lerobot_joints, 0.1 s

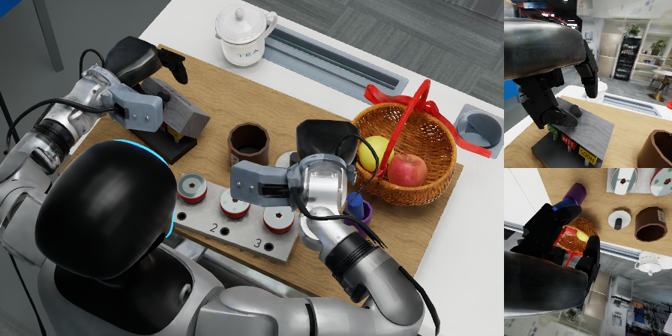R joints -53 -60 52 -33 -25 46 24, 317 -88 222, 22 -5 -98, 79 59 15, 39, tips 11 62 136, 7 107 128, -39 46 65. L joints -31 45 -17 26 25 -10 3, 394 205 160, 32 -33 -89, -87 27 -41, 41, tips -2 -58 124, 2 -112 126, -41 -44 58. Camera -313 -317 1216, 50 26 -83, 46 -89 0
{"right_j1.pos": -53.0, "right_j2.pos": -60.1, "right_j3.pos": 52.4, "right_j4.pos": -32.8, "right_j5.pos": -24.8, "right_j6.pos": 45.8, "right_j7.pos": 24.0, "right_grip.pos": 40, "right_thumb_x.pos": 11.3, "right_thumb_y.pos": 61.6, "right_thumb_z.pos": 135.7, "right_index_x.pos": 7.1, "right_index_y.pos": 107.3, "right_index_z.pos": 128.1, "right_middle_x.pos": -39.5, "right_middle_y.pos": 45.9, "right_middle_z.pos": 65.0, "left_j1.pos": -30.7, "left_j2.pos": 45.4, "left_j3.pos": -17.2, "left_j4.pos": 26.1, "left_j5.pos": 25.1, "left_j6.pos": -10.1, "left_j7.pos": 2.6, "left_grip.pos": 42, "left_thumb_x.pos": -1.8, "left_thumb_y.pos": -58.4, "left_thumb_z.pos": 124.3, "left_index_x.pos": 2.1, "left_index_y.pos": -112.0, "left_index_z.pos": 126.3, "left_middle_x.pos": -41.1, "left_middle_y.pos": -44.2, "left_middle_z.pos": 58.3}

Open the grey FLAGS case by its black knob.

{"right_j1.pos": -60.2, "right_j2.pos": -44.2, "right_j3.pos": 60.6, "right_j4.pos": -7.1, "right_j5.pos": -25.2, "right_j6.pos": 37.2, "right_j7.pos": 22.5, "right_grip.pos": 48, "right_thumb_x.pos": 11.4, "right_thumb_y.pos": 61.8, "right_thumb_z.pos": 135.6, "right_index_x.pos": 7.2, "right_index_y.pos": 106.7, "right_index_z.pos": 128.0, "right_middle_x.pos": -39.5, "right_middle_y.pos": 45.9, "right_middle_z.pos": 65.0, "left_j1.pos": -47.8, "left_j2.pos": 40.0, "left_j3.pos": -24.4, "left_j4.pos": 41.8, "left_j5.pos": 28.8, "left_j6.pos": -4.3, "left_j7.pos": -8.1, "left_grip.pos": 38, "left_thumb_x.pos": -2.0, "left_thumb_y.pos": -57.5, "left_thumb_z.pos": 124.4, "left_index_x.pos": 2.0, "left_index_y.pos": -112.6, "left_index_z.pos": 126.3, "left_middle_x.pos": -41.1, "left_middle_y.pos": -44.2, "left_middle_z.pos": 58.2}
